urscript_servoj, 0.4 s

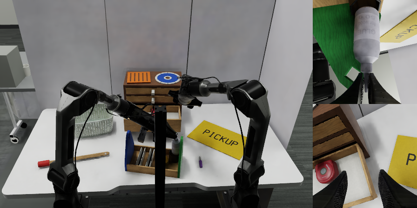R joints 39 96 -66 -50 40 95, 393 -133 210, 71 -6 -70, -32 -92 -25, 40. L joints -40 105 -58 -85 43 -41, 233 -74 154, -6 -84 -54, 96 -20 19, 5. Camera -657 28 870, 84 -3 -54, -4 -100 0
servoj([0.6753, 1.6680, -1.1453, -0.8766, 0.7067, 1.6513]) # right
rq_move(153) # right
servoj([-0.6969, 1.8338, -1.0179, -1.4840, 0.7568, -0.7196]) # left
rq_move(242) # left

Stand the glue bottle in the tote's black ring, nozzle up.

rq_move(152) # right
servoj([-0.6965, 1.8512, -0.9945, -1.5261, 0.7432, -0.6592]) # left
rq_move(255) # left
